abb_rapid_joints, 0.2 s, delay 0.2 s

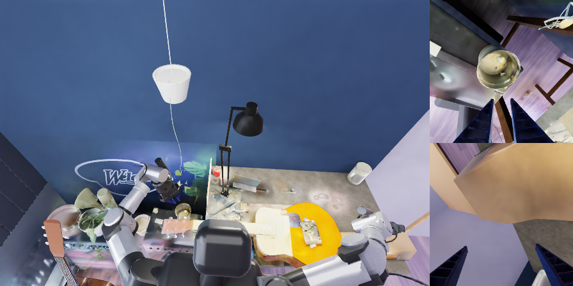R joints 66 -123 -25 -63 -83 27 116, 328 -833 128, 18 -72 -67, 37 68 -63, 90. L joints -63 54 -38 -70 85 90 30, 458 218 21, 2 -27 -96, 58 -78 23, 24. Camera -128 0 1157, 68 2 -73, 5 -100 3
T_ROB_R: MoveAbsJ [66.4,-123.5,-24.5,-62.6,-82.7,27.2,116.2], vmax, fine, tool0;
T_ROB_R: g_MoveTo 90.4;
T_ROB_L: MoveAbsJ [-62.9,54.0,-37.8,-69.6,84.9,90.0,29.8], vmax, fine, tool0;
T_ROB_L: g_MoveTo 23.9;

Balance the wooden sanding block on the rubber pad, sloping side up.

T_ROB_R: MoveAbsJ [70.5,-126.1,-24.6,-60.1,-83.4,25.0,118.9], vmax, fine, tool0;
T_ROB_R: g_MoveTo 91.0;
T_ROB_L: g_MoveTo 23.1;
